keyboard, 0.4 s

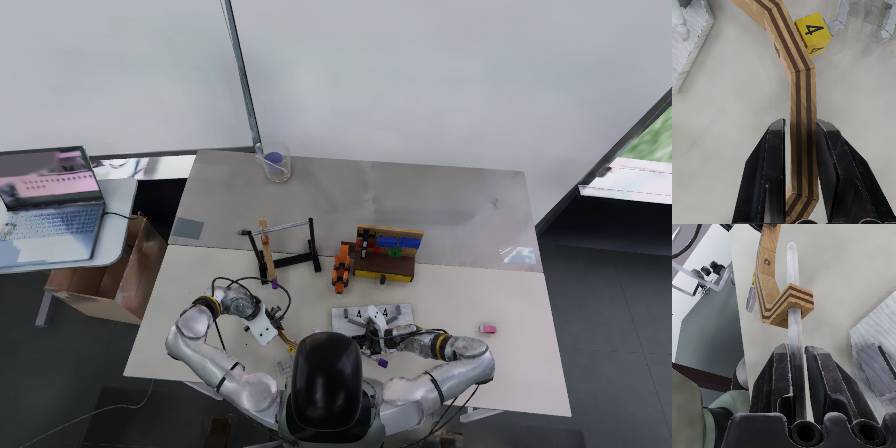R 29 1064 262, -91 42 0, 30 64 70, 8. L -155 1065 298, 50 85 -18, -73 30 -61, 14. Camera 1136, 0 86 51, 100 0 0

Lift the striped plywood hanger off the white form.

R> a8 w4 z19 L> a1 w1 x14
